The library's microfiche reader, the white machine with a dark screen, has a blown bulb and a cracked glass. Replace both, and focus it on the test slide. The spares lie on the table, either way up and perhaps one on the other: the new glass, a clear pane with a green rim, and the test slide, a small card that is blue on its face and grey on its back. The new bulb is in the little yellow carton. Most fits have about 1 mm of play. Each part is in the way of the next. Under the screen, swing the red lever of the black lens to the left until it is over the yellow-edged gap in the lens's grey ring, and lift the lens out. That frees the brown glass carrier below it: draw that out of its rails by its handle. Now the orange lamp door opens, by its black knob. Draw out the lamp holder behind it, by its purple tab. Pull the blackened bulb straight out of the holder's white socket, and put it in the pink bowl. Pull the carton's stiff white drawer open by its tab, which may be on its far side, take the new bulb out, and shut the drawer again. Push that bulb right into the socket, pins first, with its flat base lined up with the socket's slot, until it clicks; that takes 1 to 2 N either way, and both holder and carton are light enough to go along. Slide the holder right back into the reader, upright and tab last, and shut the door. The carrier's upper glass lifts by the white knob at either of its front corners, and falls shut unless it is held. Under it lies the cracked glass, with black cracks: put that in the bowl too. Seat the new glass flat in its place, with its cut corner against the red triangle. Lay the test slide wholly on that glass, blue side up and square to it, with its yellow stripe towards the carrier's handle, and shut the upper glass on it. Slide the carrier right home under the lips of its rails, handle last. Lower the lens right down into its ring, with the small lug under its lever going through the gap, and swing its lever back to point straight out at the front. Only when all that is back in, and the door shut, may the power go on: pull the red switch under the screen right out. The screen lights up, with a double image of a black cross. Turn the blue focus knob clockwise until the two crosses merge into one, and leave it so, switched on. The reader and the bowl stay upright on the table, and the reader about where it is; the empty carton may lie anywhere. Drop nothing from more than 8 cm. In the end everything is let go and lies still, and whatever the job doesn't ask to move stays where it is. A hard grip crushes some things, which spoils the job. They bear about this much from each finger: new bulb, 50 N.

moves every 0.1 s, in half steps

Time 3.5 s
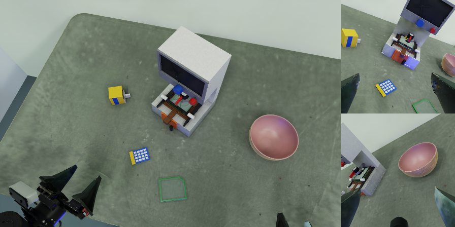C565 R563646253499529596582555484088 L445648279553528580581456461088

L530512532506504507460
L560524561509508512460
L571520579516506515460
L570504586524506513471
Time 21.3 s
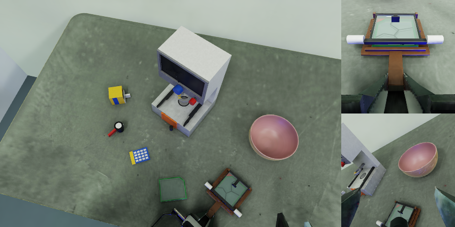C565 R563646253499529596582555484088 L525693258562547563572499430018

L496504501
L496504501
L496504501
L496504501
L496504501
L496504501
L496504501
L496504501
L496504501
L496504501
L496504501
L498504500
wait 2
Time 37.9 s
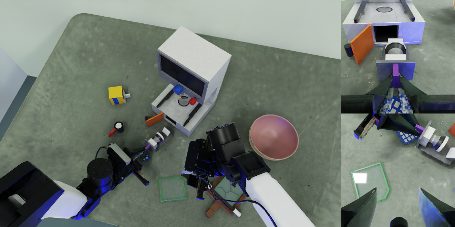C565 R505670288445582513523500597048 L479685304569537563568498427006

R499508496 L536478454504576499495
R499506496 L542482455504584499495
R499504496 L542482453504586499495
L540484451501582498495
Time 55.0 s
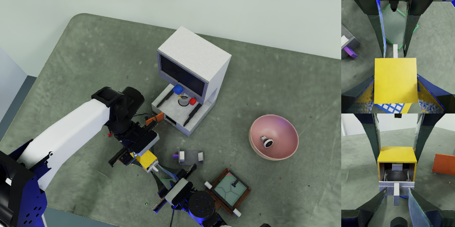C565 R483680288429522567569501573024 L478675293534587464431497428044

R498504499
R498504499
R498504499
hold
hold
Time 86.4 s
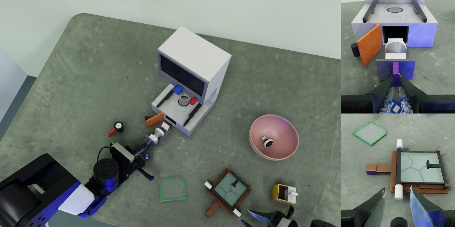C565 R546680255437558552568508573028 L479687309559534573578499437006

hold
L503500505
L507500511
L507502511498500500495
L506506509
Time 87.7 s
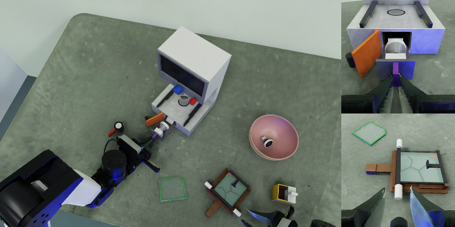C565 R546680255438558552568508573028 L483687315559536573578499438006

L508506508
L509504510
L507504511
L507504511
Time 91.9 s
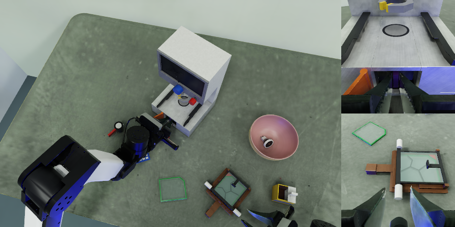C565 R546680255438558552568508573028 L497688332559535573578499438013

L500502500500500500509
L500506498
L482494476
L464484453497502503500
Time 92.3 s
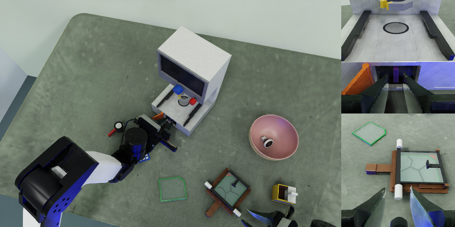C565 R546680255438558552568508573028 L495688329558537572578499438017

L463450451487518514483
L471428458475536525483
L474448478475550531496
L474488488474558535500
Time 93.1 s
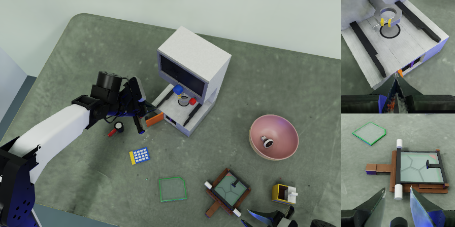C565 R546680255438558552568508573028 L483673335569569520526503403000

L473526500486566526500
L477542489486554520500
L490556484488532509500
L498556482492514502500
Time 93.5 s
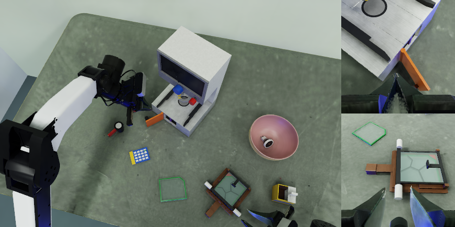C565 R546680255438558552568508573028 L479682336562578498498499400000

L504532472497498497500
L507510461499488496500
L514490466499474496500
L517486475501466498500
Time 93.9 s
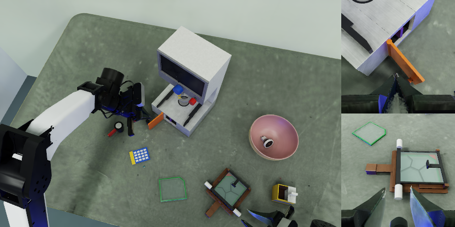C565 R546680255438558552568508573028 L479685330563578505510499400000

L520494479500462498500
L520496481498458499500
L523494484498458499500
L524492488499458496500
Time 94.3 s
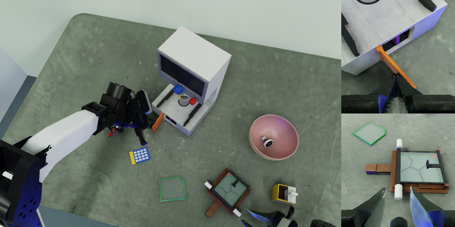C565 R546680255438558552568508573028 L483685326558578521535500406000

L527492491499458496500
L528492495499458496500
R495520503 L530492497499460496500
R488540509500502500500 L529492499499460496500
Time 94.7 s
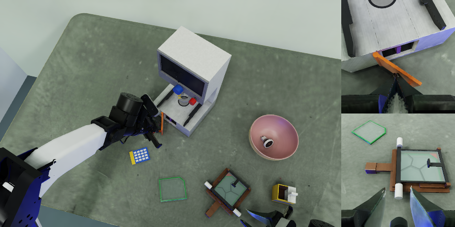C565 R545683255437558552568509573028 L487685325551578536558500419000

R486542512 L528494505500460498500
R490532517 L527494510500460498500
R492528516 L525494517501464496500
R493526514 L523494519501468496500
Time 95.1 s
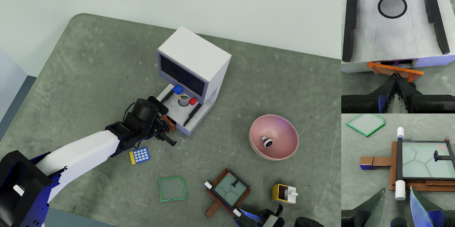C565 R543690257438558552568509572028 L493685327541578547575500434000

R496514509 L515494513500482498500
R499502506 L507496504500492498500
L503496503
L503496503
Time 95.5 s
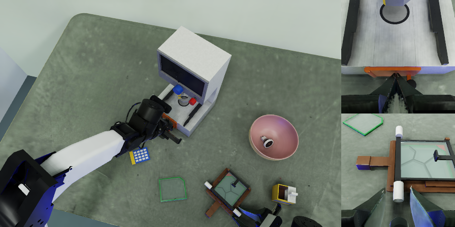C565 R543691258438558553569508572028 L494685327539578548579499438000

L503496503
L503496503
L503496503
L503498503
L503498503
L503496503
L502496501
L502496501
L502496501
L502496501
L502496501
L502496501
L502496501
L502496501
L502498501
L500498502
L500496502
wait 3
R500500500500502500481 L492468485
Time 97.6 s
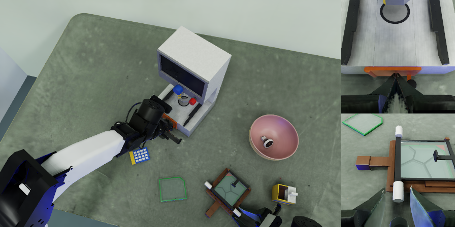C565 R543691258438558553569508572023 L494684327539578549579499438000

R500502500500502502481 L484438467
R500500500500500500491 L503456427497502505540
L520506388487504514540
L533540366480506517540
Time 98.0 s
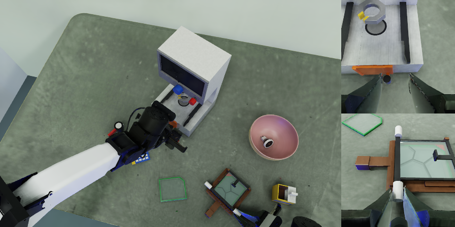C565 R543691258438558553569508572012 L500673315543575551577499436039

L531534373481504517540
L529528382485502516537
L527528382487500515520
R503482503 L525530383488500517506
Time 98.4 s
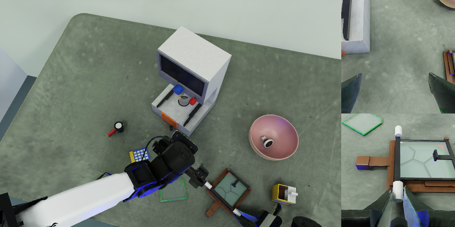C565 R543690258438558553569508572012 L511674293543578545574498433081

R506464507 L523528385488500517500
R511456510 L524526387490500517500
R513458509 L526528389490500519500
R515462513 L520530396490500519500
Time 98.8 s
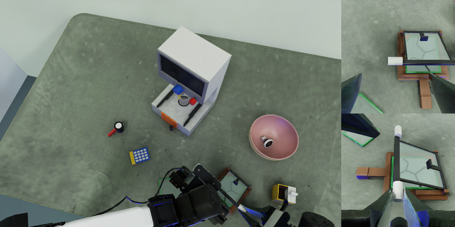C565 R545682261439558554569507572012 L522675271544581540571496430082

R516464517 L514528406492500518500
R521466520 L519538452495500520500
R524468523 L527550493497498519500
R527474524 L524560531498496517500
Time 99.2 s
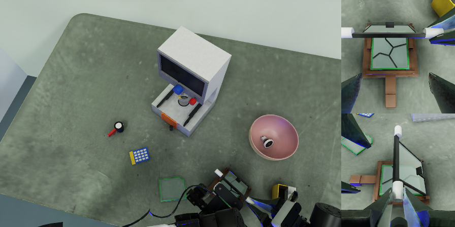C565 R550676265439558553569507572012 L533679263542583537571496430082

R527478526 L522560546500498516500
R516488517 L504542532499500515500
R505496505 L485528508499502515500
L476520496497502513500
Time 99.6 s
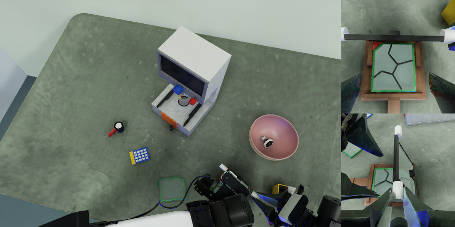C565 R552674268438558553569508572012 L537683270541583539572496431082

L476520494498502515500
L474522496498502515500
L472522496498502515500
L478520495499500513500
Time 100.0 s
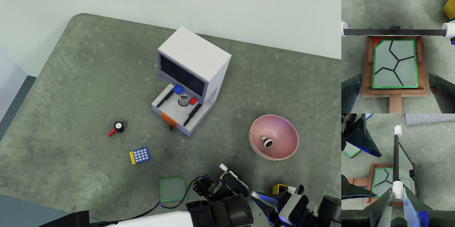C565 R552674268438558553569508572012 L536684269539584538572498430082

L484514496500500508500
L490508500
L496502501
hold
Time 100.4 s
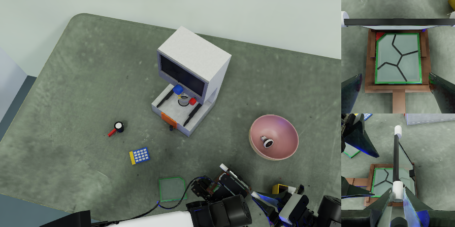C565 R552674268438558553569508572012 L534686269536585537572500430082

hold
hold
hold
L510512506
L519526510
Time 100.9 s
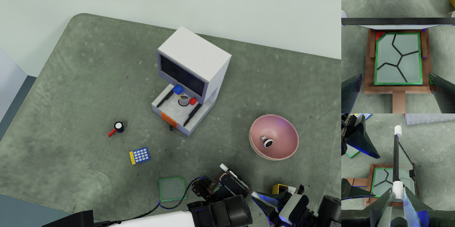C565 R552674268438558553569508572012 L535687269535586538572501431082

L521528511
L519522512
L515508509
L508500506
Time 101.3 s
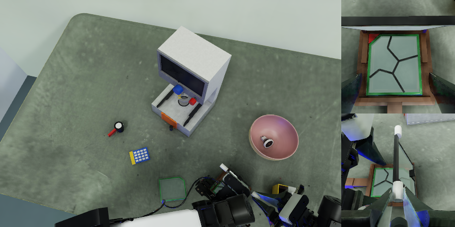C565 R552674268438558553569508572012 L538691270536585538572501430082

hold
hold
hold
hold
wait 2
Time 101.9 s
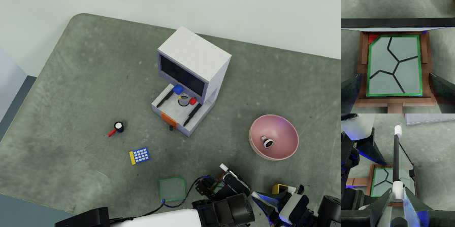C565 R552674268438558553569508572012 L538691270536585538572501430082

hold
L502502500
L500506500
hold
hold
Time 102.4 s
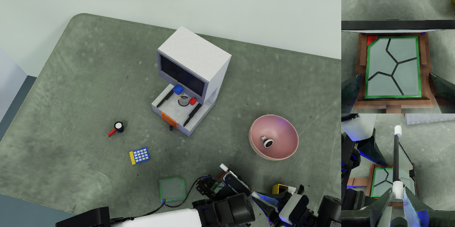C565 R552674268438558553569508572012 L538691270537585538572500430082

hold
L498504499
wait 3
L496502501499500502493
L493502504499500502493
L493502504500500502460
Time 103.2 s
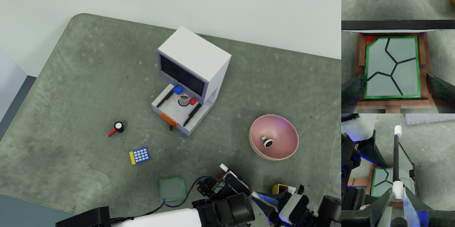C565 R552674268438558553569508572012 L538691271537585537572500430072

L493502504500500502460
L496502499499500502460
L496502499499502502460
L495502497499502502460
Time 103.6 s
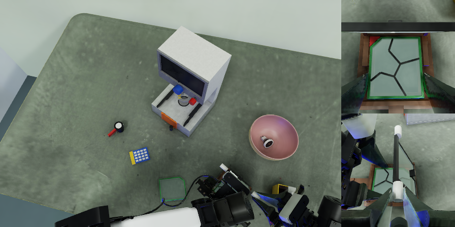C565 R552674268438558553569508572012 L538691271537585538572500430067

L498494499497500505490
L498488499495500505490
L498484500495500505490
L503480503495500503490
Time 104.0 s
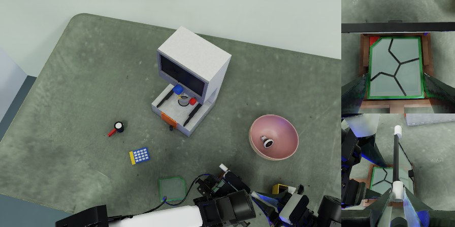C565 R552674268438558553569508572012 L537690271533588534571501430067

L505476505495500503490
L507474504493498506490
L500476498497498503490
L491478490
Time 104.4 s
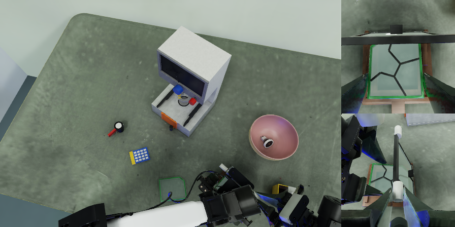C565 R552674268438558553569508572012 L536688271528591531571502430067

L479474474502498493490
L470466462505498488490
L463454451509498485490
L461446450511498485490
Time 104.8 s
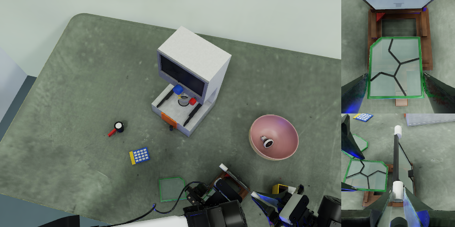C565 R552674268438558553569508572012 L527684262530590532570502429067

L468416461512500483490
L477392473514502482490
L508384508514506482490
L529394542513510485490
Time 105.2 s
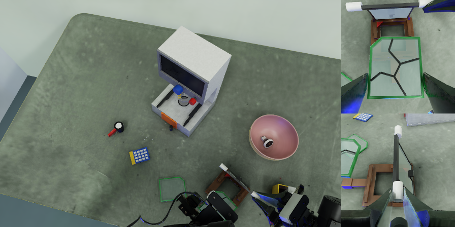C565 R552674268438558553569508572012 L525667258540584536567500426067

L552424578513512485490
L566446591512514483490
L575468595514514482490
L579476594514514482490
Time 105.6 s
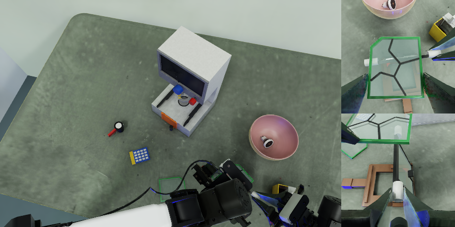C565 R552674268438558553569508572012 L535660275548579538561501421067

L584480593514514480490
L586488592511514479490
L589504587511514479490
L590514583510514481490
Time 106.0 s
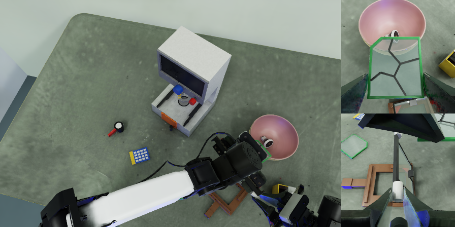C565 R552674268438558553569508572012 L550664293558572538555500416067

L586520574510514483490
L578520567510512483490
L567512556508510484490
L558506545507508486490
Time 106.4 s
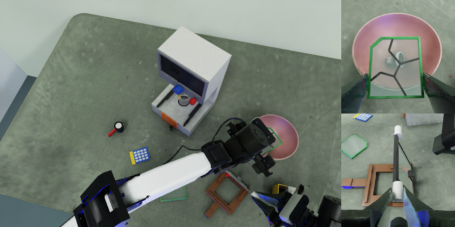C565 R552674268438558553569508572012 L563672305565567537549500413067

L537492526505506488490
L519486510504504491490
L513478503502502493490
L511478503502500493490
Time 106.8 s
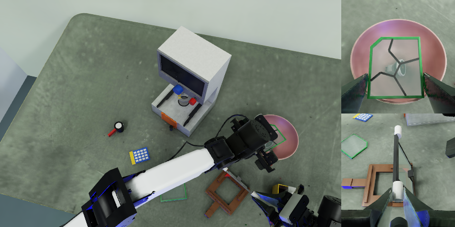C565 R552674268438558553569508572012 L565672307566566536548500412067

L509482502502500493490
L509486502502500493490
L506486501
L504488501
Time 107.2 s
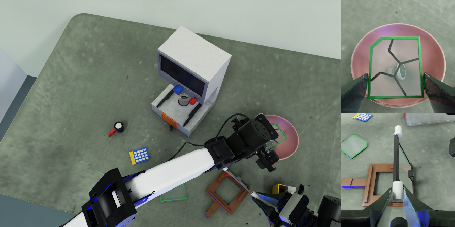C565 R552674268438558553569508572012 L566672307568564536548500412067

L502492500
L502492500
L502494500
L500496500
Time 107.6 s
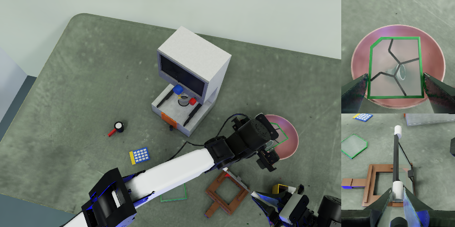C565 R552674268438558553569508572012 L566671307568564537548500412067

hold
hold
hold
hold
L516516506
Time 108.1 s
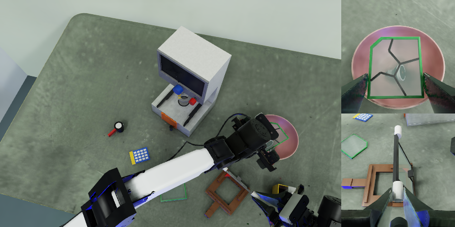C565 R552674268438558553569508572012 L567670308569563537548500412067

L530530513
L530542511
L520548507498500507490
L509528504497500505514
